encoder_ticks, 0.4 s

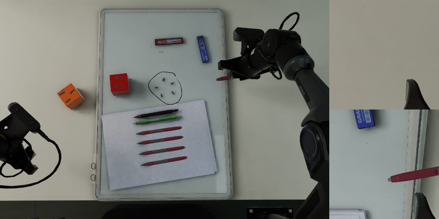R joints 5 124 -86 10 57 -1, 412 -242 72, -2 18 -98, -4 -98 -18, 27. L joints 9 85 -40 -5 50 54, 223 324 124, -1 -1 -100, -69 -73 1, 40. Camera 164 -17 865, 19 -2 -98, -4 -100 1
2100,3462,1064,2165,2693,2034,27,2155,3010,1591,1990,2615,2665,40

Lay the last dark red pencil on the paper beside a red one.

2073,3496,990,2174,2747,2131,28,2155,3010,1591,1990,2615,2665,40
